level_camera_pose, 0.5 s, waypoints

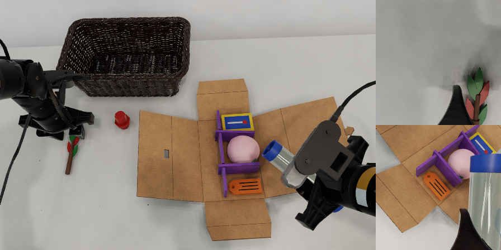R 152 477 186, -35 80 48, 63 -19 76, 32. L -289 600 336, 0 100 10, 100 -1 2, 41. Camera 625, -4 86 50, 100 5 0
R538619297465580548563481576032 L428650334500600510600499502041

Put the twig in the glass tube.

R538619297465580548563481576021 L428653334501599511600499502041
